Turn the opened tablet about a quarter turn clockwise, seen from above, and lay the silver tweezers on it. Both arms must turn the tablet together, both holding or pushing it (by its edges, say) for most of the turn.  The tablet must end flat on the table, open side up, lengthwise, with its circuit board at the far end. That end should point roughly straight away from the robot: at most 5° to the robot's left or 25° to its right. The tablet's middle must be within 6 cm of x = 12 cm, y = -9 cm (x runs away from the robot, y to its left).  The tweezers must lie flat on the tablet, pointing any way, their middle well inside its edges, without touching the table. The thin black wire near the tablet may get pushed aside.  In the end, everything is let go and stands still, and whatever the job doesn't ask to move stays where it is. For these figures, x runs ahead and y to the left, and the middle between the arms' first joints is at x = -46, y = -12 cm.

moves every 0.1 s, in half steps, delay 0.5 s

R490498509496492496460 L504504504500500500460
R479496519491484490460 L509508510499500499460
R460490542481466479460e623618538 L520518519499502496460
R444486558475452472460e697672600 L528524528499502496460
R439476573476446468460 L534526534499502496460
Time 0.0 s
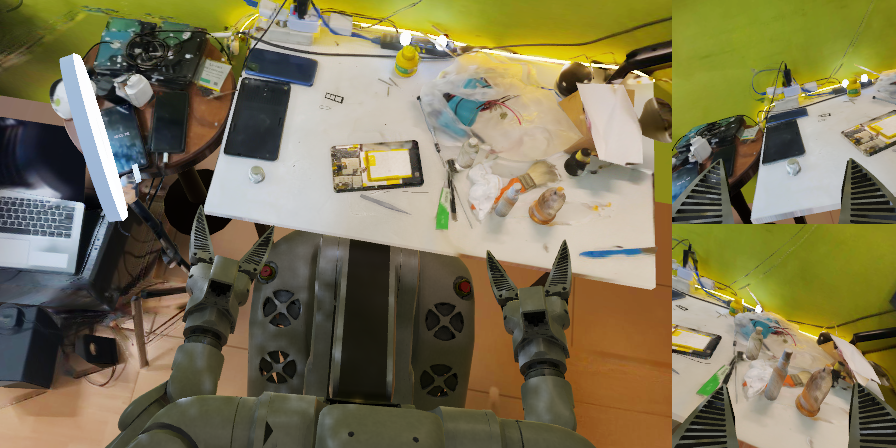C569 R588763341510538592594466504109e538725187 L459760352509534593595525481109e394702214

R442470582478444466460 L535522539500504494460
R446476583478444463473e766526766 L535520539502504496473
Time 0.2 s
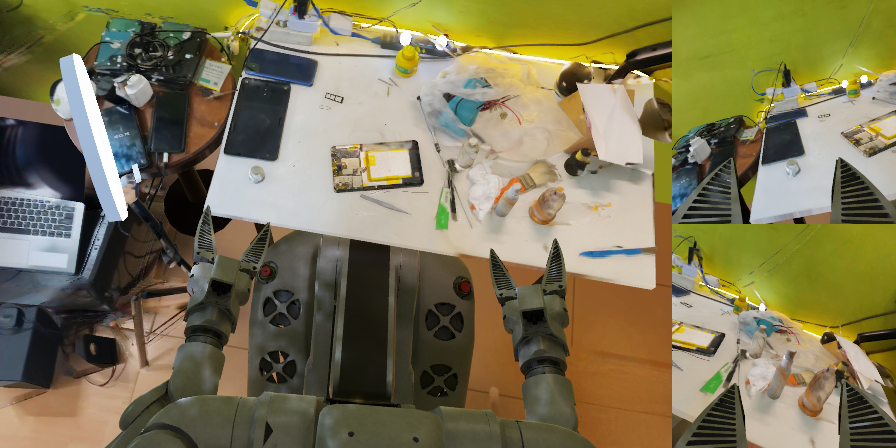C569 R586764342507541591593463509075e543730188 L459760353510535593595525481075e394704215

R457480584480442459495e751436764 L535522536499502496495
R467486583478442458500e697384737 L535522536499502496500
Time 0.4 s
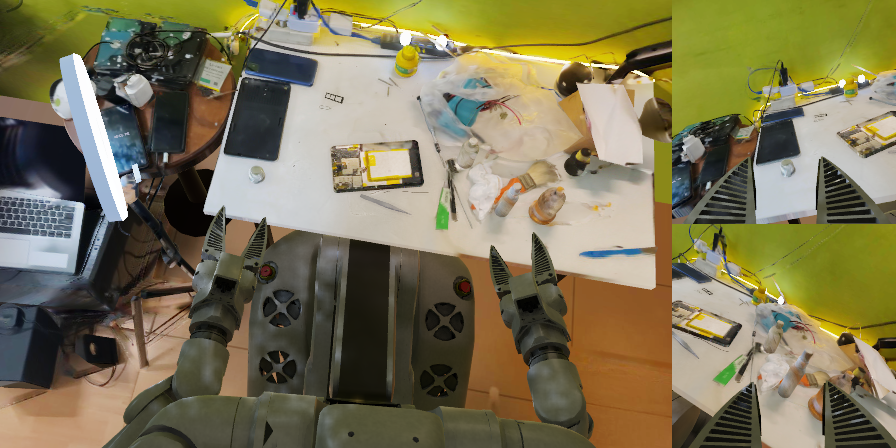C569 R578765347493554584583457535034e566748201 L463764356511536593595522480034e393710220

R480490585480444454500e631364715 L535522536502504496500
R488488591484444455500e579364690 L536524535502504496500
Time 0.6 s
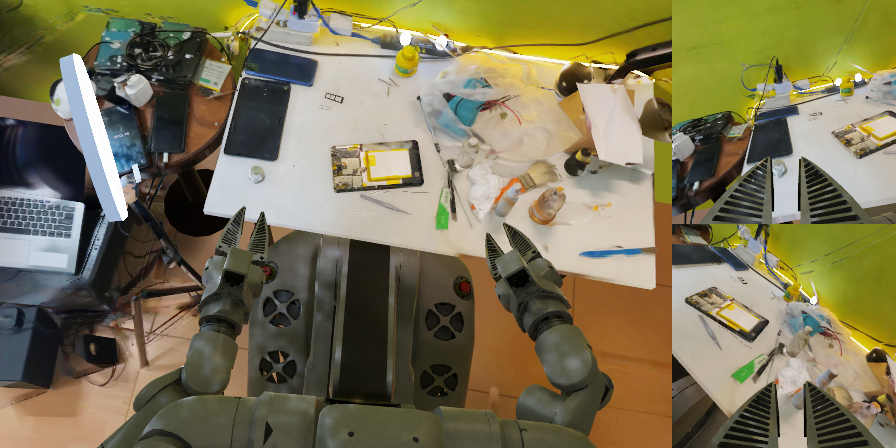C569 R571765353482563576570454555002e591757223 L467767359514536592596520478003e393716225

R485484597484442458500e544364675 L539522535500502494500
R485486600485440457500e518360667 L539520535500502494500
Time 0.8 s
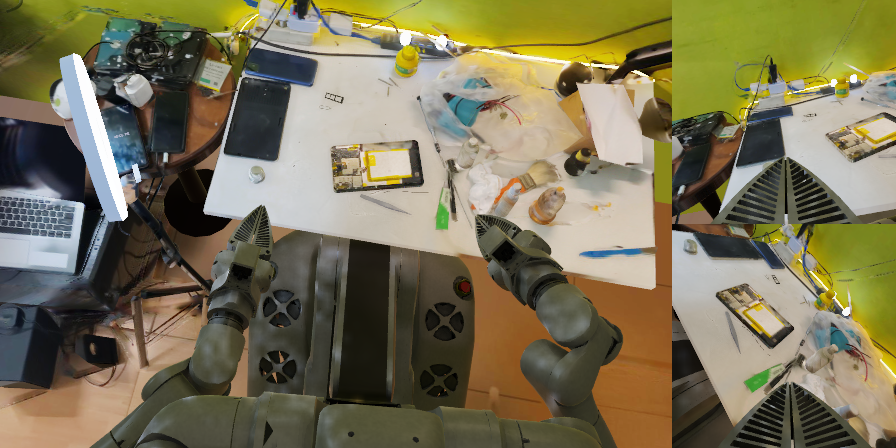C569 R565765358475569568556453568000e607753241 L470769361515537592596518477000e394720229

R480486607485436457500e497350667 L538522533500502494500
R480490612485428454500e477336666 L539524532499502496500
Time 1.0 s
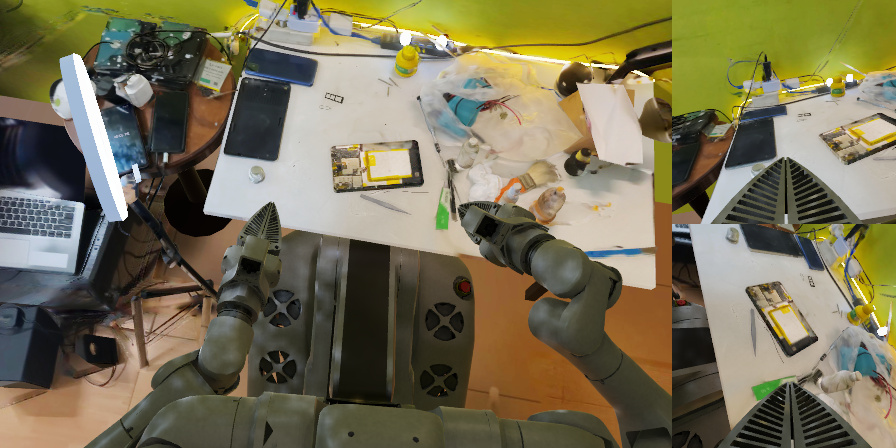C569 R559769364472581552528455585000e623740265 L475773365517537591596516476000e395726234

R478494619487422453500e449332667 L542524532499502496500
R481496625491416451500e421342660 L542522532500502494500
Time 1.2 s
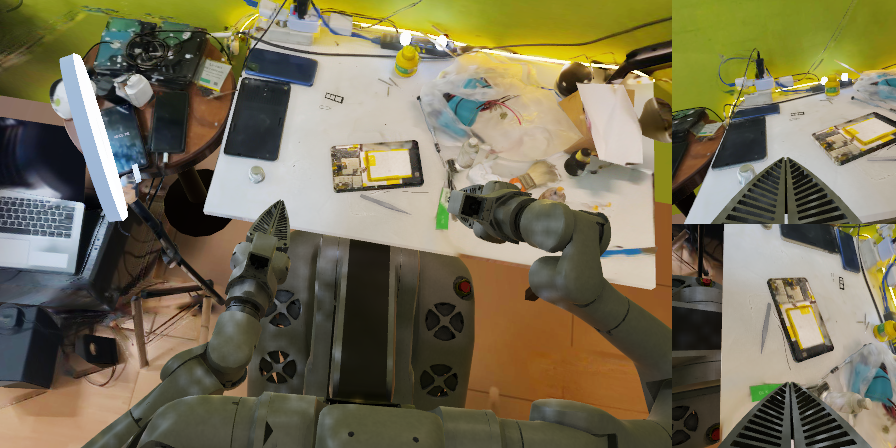C569 R555771370473587541508459591000e626731278 L480776367519537591596514475000e397731238

R483496631494414452500e391362649 L544524531500502494500
R480496628501416456500e373404622 L545524529500502494500
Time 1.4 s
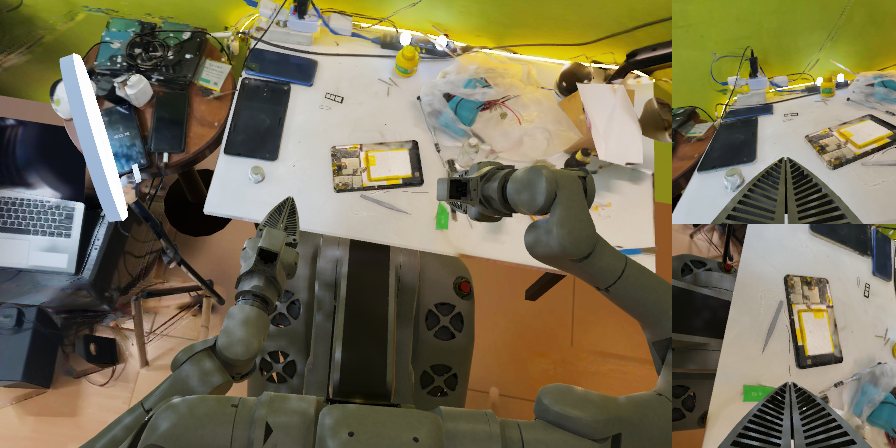C569 R553774375476592531488465593000e626722290 L484779370520537591596511474000e399735242

R474508609502420463500e362446595 L545522529500502494500
R471530588504422472500e370480565 L547522528500502494500
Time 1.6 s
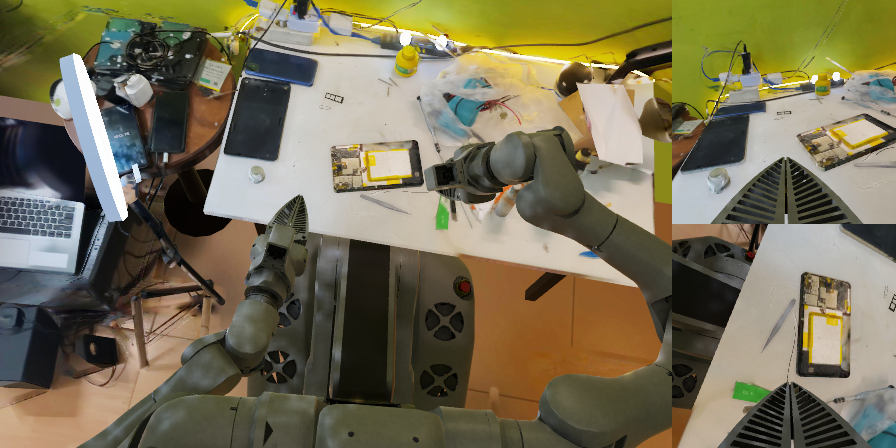C569 R550778379479595523472472592000e623714299 L487781372521538590596510473000e401738244

R469542579507424478500 L549524528500502494500
R474548567512430486500 L550522525500502494500
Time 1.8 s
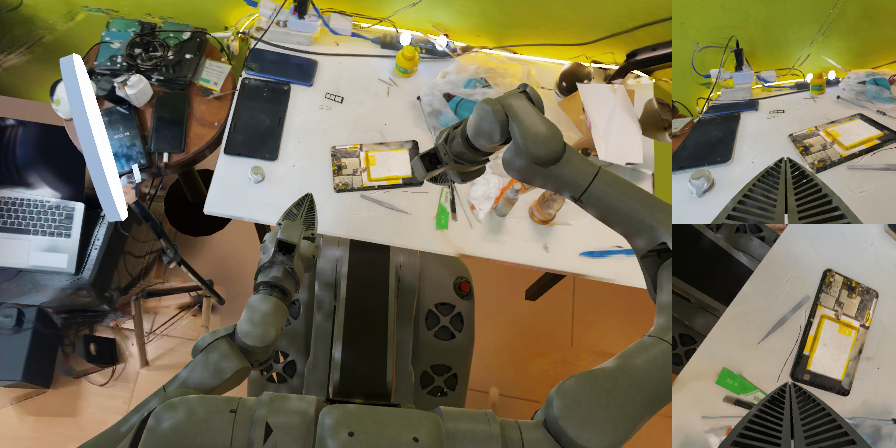C569 R549781388488598514445482581000e615704312 L492785374523538590596508472000e404743247

R473554554516436494500 L547520522502502493500
R484550539514450501500 L539516519500502494500
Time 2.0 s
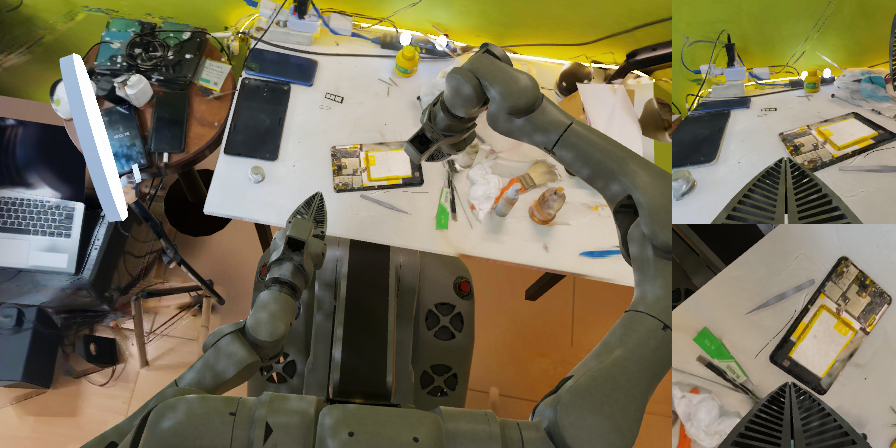C569 R548782399498599512423490563000e603698321 L497788376524538589596506471000e407746250

R487542528512462505500 L530514516499502496500
R495530518510476505500 L523508511
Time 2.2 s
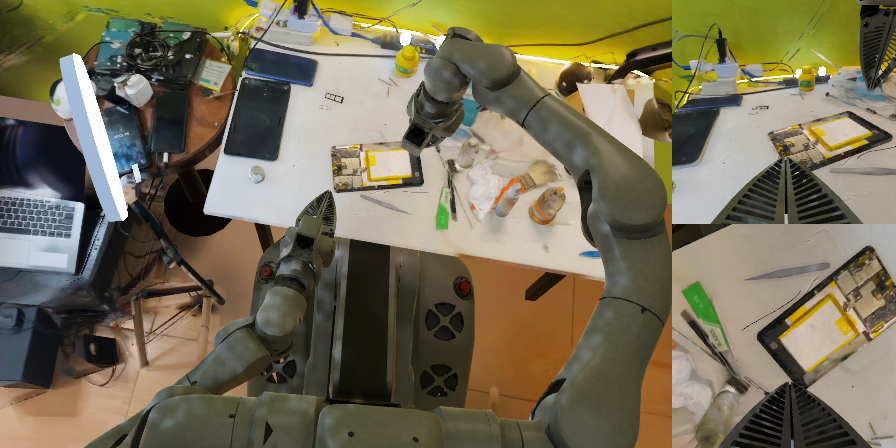C569 R547786408502599516409496540000e591697326 L502791378526538589595504470000e411750253

R500520508504486504500 L515506505
R504512502501494501500 L508500503
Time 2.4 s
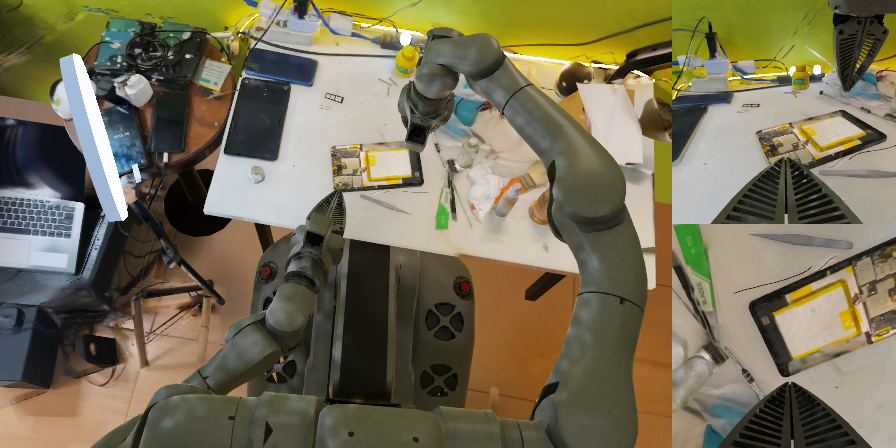C569 R544791415500597523402496517000e585699328 L507794380527538589595502469000e414752255

R504506499 L503498503
R503504497 L503498503
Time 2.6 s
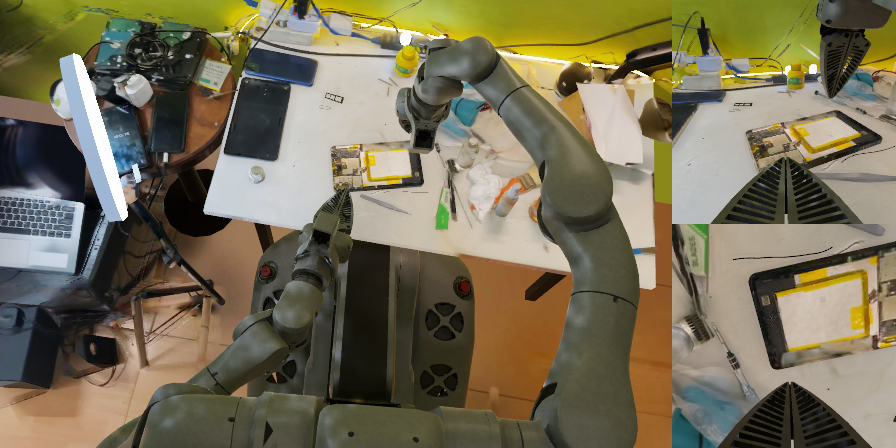C569 R542796419494596529400494501000e584700327 L510796382529538588595501469000e417754256

R504504499
R504504499
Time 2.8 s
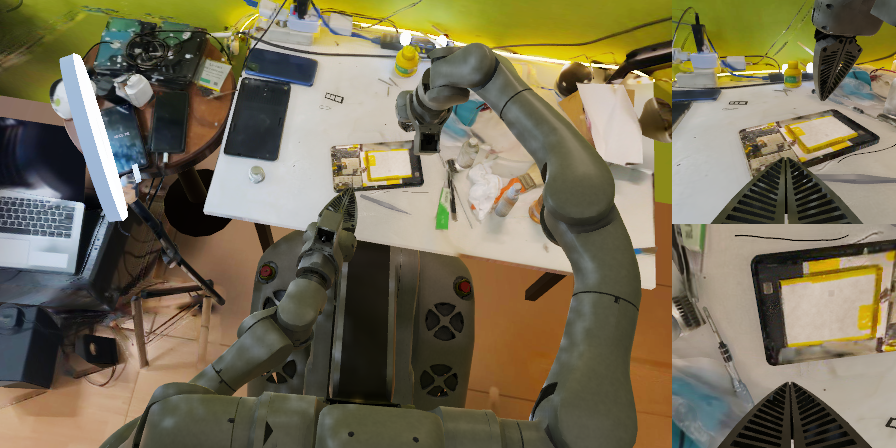C569 R542797420491595530400492497000e585700327 L511797382529538588595500469000e417755257

R504504499
R503502500
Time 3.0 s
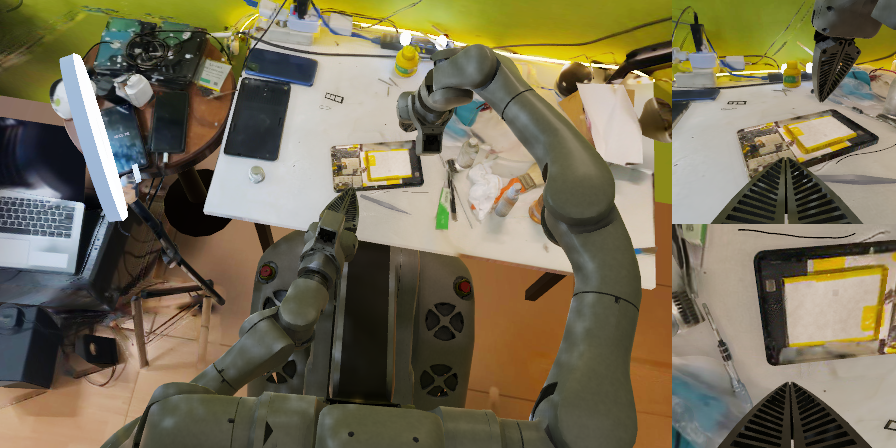C569 R542797420491595530400492496000e585700327 L511797382529538588595500469000e418755257

hold
hold
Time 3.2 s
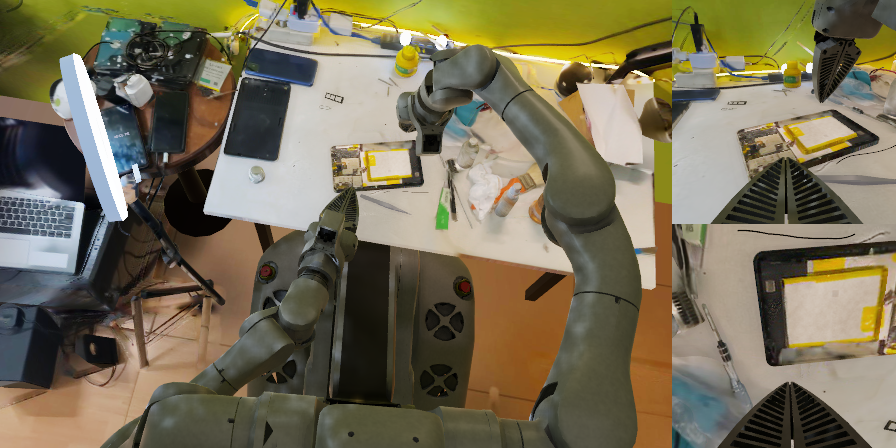C569 R542797420491595530400492496000e585700327 L511797382529538588595500469000e418755257

hold
hold
R495512497 L493510495
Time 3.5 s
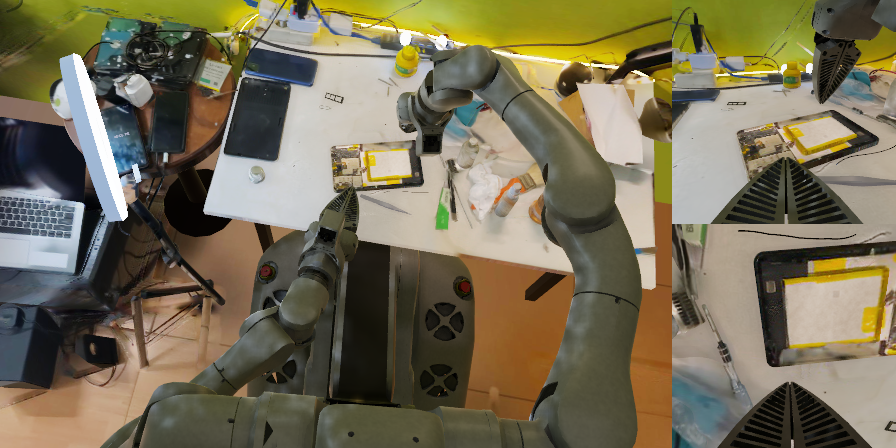C569 R542798420491595530400492496000e585701327 L511796383529538588595500469000e418755257

R490520495 L485520492
R492518497 L486522494
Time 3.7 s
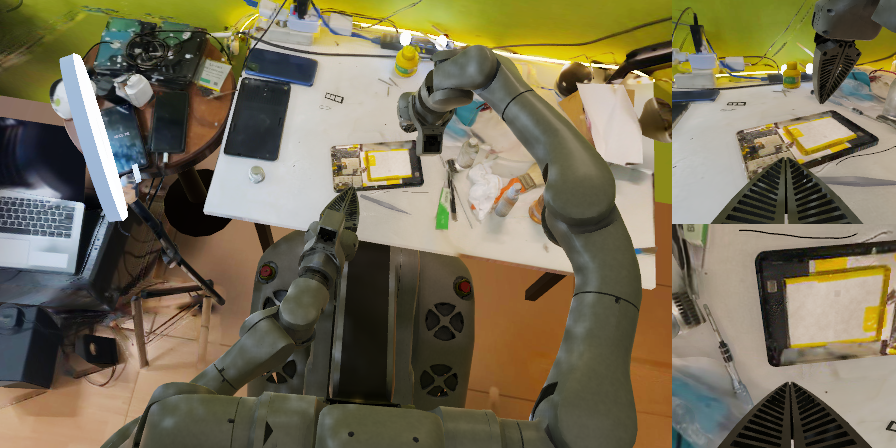C569 R543798420492595530400492496000e585701327 L512796383529537588595500469000e418755257

R494512500 L492516497
R496506496 L494508503
R498502491 L495504507
R503498492499504501500 L494502514
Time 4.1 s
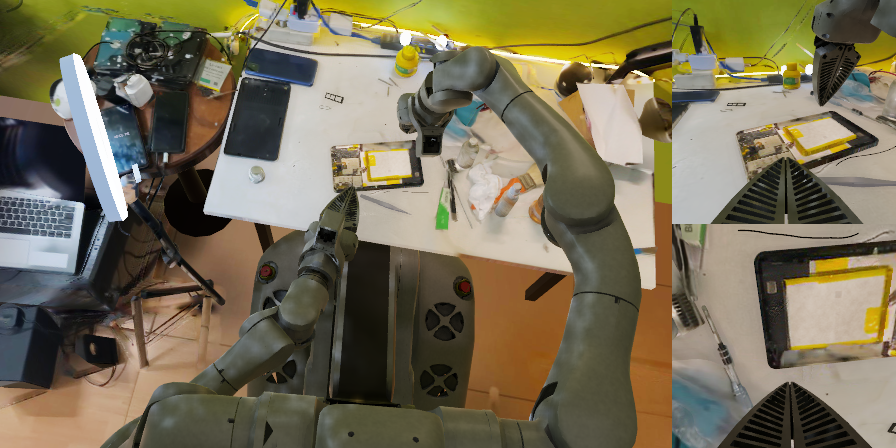C569 R542800420492595530400492496000e585701327 L511798382529537588595500468000e417755257

R505496493498510504500 L489500518
R507496493497520508500 L483502526
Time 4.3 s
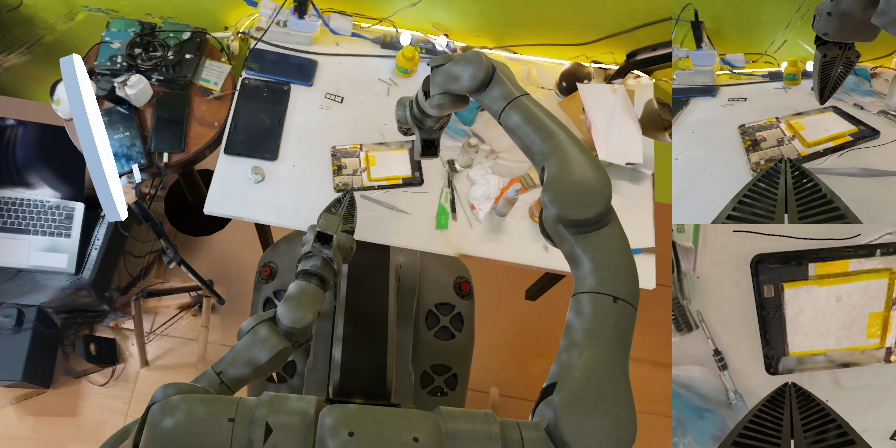C569 R542801419492595529400493496000e585702327 L510799382529537588595500468000e417754256

R515500492494528508500 L478504536
R517500492494532508500 L475504541
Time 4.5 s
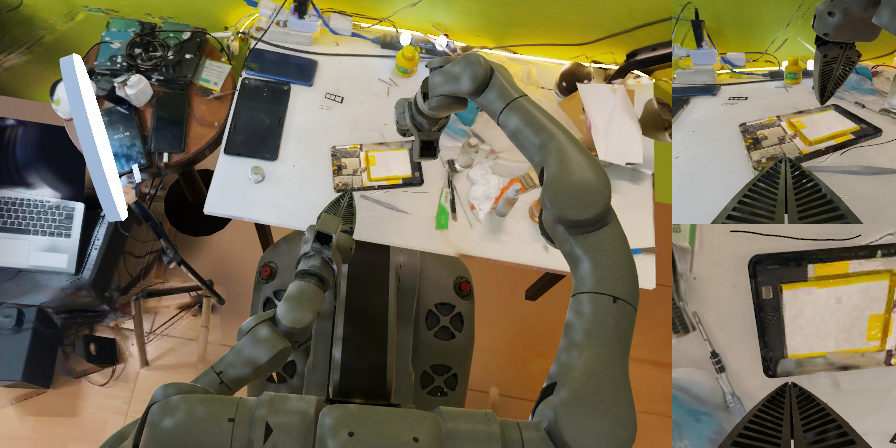C569 R542802418492595529400493496000e586702327 L510800383529537588595501468000e417754257

R515500489492536510500 L473504545
R515502487492538510500 L476504548
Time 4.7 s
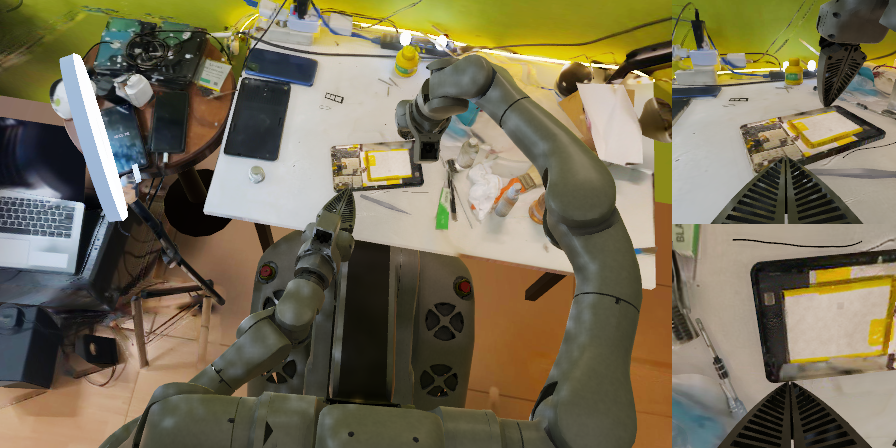C569 R542801417492595529400491501000e588703326 L509799385529537588595500468000e417754258

R513502488491538508500 L479504548
R511502485491538508500 L482504549
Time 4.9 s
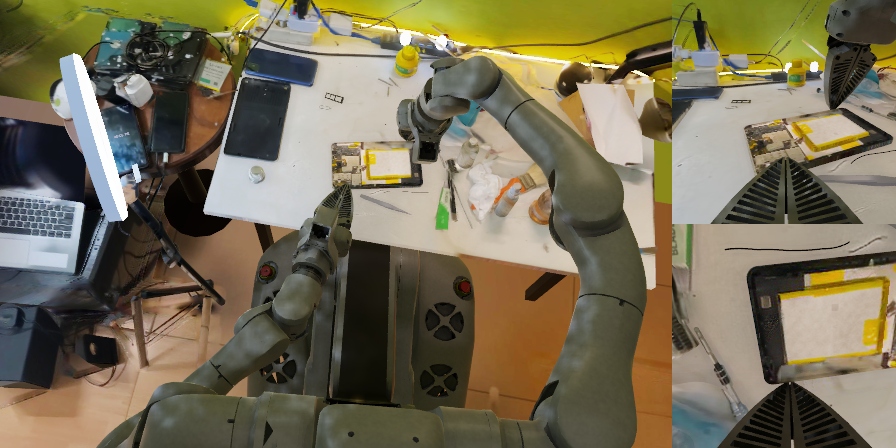C569 R544801417492596528401489509000e589703326 L508799388529537588595500468000e417754259

R508500485493538507500 L482502549
R505500482493538507500 L485502549
